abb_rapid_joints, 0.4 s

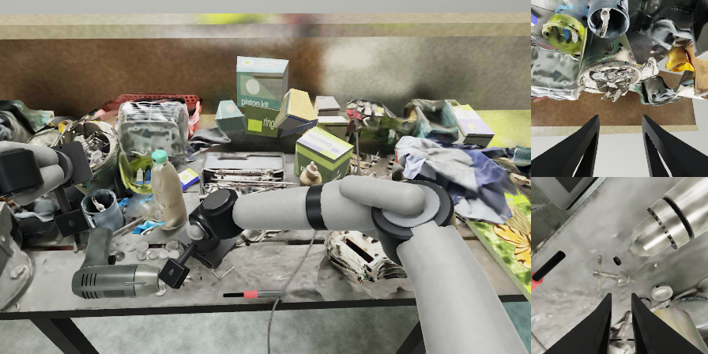R joints -89 3 -90 -84 6 20 -66, 405 125 41, 6 -5 -100, 62 79 0, 18. L joints 29 99 77 -119 -21 -48 -70, 469 379 257, 67 30 -68, -41 91 0, 39. Camera -28 38 743, 70 -3 -72, -3 -100 1
T_ROB_R: MoveAbsJ [-89.0,2.9,-89.5,-83.7,5.6,20.4,-65.7], vmax, fine, tool0;
T_ROB_R: g_MoveTo 17.7;
T_ROB_L: MoveAbsJ [28.6,99.4,77.3,-118.5,-21.3,-47.6,-69.7], vmax, fine, tool0;
T_ROB_L: g_MoveTo 39.4;

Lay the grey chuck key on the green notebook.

T_ROB_R: MoveAbsJ [-89.7,5.5,-90.1,-86.3,6.1,21.4,-64.7], vmax, fine, tool0;
T_ROB_R: g_MoveTo 19.4;
T_ROB_L: g_MoveTo 40.8;
